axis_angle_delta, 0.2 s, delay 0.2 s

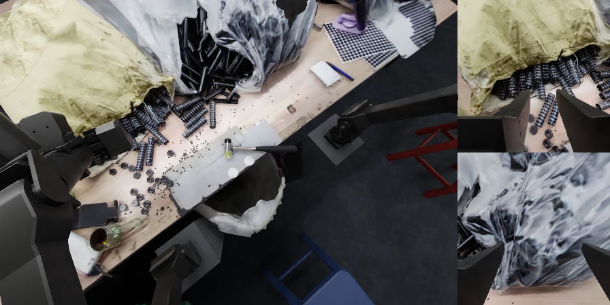R 352 -305 268, 73 1 -68, 2 -100 0, 86. L 340 287 213, 67 -13 -73, -20 -98 -2, 28. Camera 47 123 603, 22 -16 -96, -60 -80 0

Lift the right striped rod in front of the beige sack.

left position: -0.2 -0.7 -2.5; rotation: 0.20 0.48 -0.85 4.5; gripper: 2.7
